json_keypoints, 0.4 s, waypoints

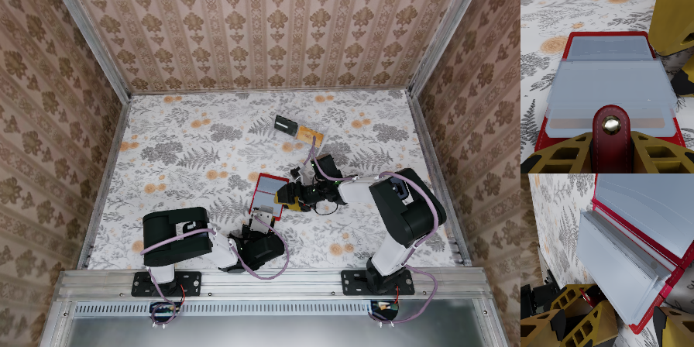R 238 -44 42, -3 84 -54, 7 -54 -84, 61. L 200 19 18, 89 -20 -42, -24 -97 -4, 21. Camera -166 -1 954, 49 3 -87, 0 -100 -3
{"right": {"points": [241.0, -144.8, 107.5, 234.6, -22.3, 76.3, 240.5, -65.7, 8.7]}, "left": {"points": [93.5, 42.6, 68.5, 194.9, -1.2, 17.3, 204.6, 38.3, 18.9]}}

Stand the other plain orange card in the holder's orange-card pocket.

{"right": {"points": [246.0, -133.1, 110.0, 240.8, -10.7, 78.4, 246.3, -54.1, 11.2]}, "left": {"points": [93.0, 42.0, 69.6, 196.4, 7.0, 18.8, 201.2, 26.4, 19.1]}}
